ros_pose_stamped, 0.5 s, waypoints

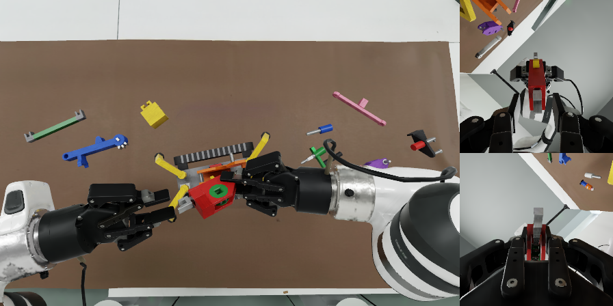R 458 1 335, 9 98 -19, -71 -7 -71, 25. L 423 103 363, 26 -95 -19, 70 5 71, 39. Camera 462 0 748, 11 0 -99, 0 -100 0
right_pose: {position: {x: 0.4583, y: 0.0011, z: 0.3346}, orientation: {x: -0.700, y: 0.322, z: 0.211, w: 0.601}}
right_gripper: {position: 0.0253}
left_pose: {position: {x: 0.4229, y: 0.1029, z: 0.3631}, orientation: {x: 0.672, y: 0.377, z: -0.156, w: 0.618}}
left_gripper: {position: 0.0391}

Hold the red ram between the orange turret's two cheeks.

right_pose: {position: {x: 0.4579, y: 0.0004, z: 0.3368}, orientation: {x: -0.701, y: 0.324, z: 0.207, w: 0.600}}
right_gripper: {position: 0.0004}
left_pose: {position: {x: 0.4221, y: 0.1033, z: 0.3621}, orientation: {x: 0.668, y: 0.380, z: -0.157, w: 0.620}}
left_gripper: {position: 0.0387}
